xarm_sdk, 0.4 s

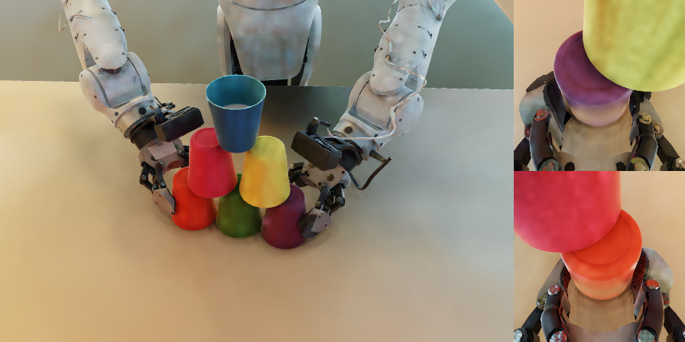R 453 -117 31, 67 57 -48, 65 -76 0, 70. L 488 41 31, 59 -66 -47, -75 -66 -1, 69. Camera 959 -10 595, -71 0 -70, 0 100 1
right.set_servo_cartesian([453.0, -116.7, 31.4, 179.9, -61.4, 40.7])
right.set_gripper_position(494)
left.set_servo_cartesian([488.1, 41.4, 31.3, -179.0, -61.7, -49.4])
left.set_gripper_position(485)

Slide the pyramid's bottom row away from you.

right.set_servo_cartesian([472.9, -109.3, 35.4, 180.5, -61.9, 42.6])
right.set_gripper_position(399)
left.set_servo_cartesian([502.2, 36.3, 35.2, -180.2, -62.0, -46.5])
left.set_gripper_position(385)
